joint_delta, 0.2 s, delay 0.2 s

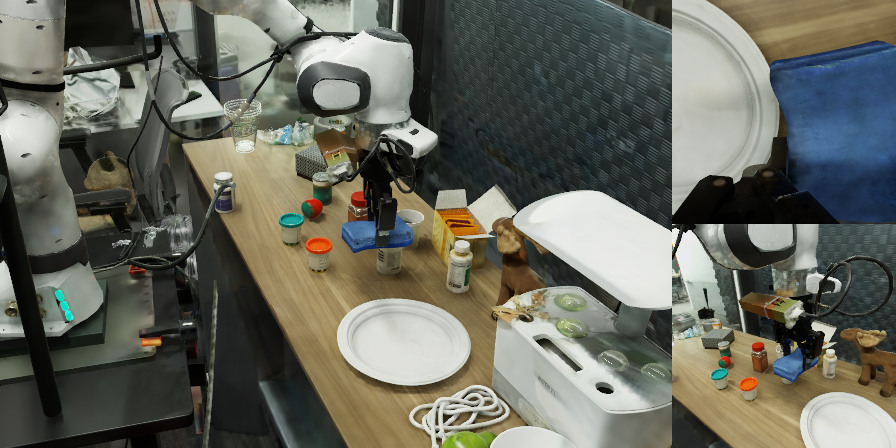R joints -1 13 -11 -122 2 135 -10, 555 -115 137, 0 -1 -100, 6 100 -1, 58. Camera 229 -1097 745, 22 84 -50, 97 -24 1

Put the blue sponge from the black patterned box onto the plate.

R466567478559529504524482
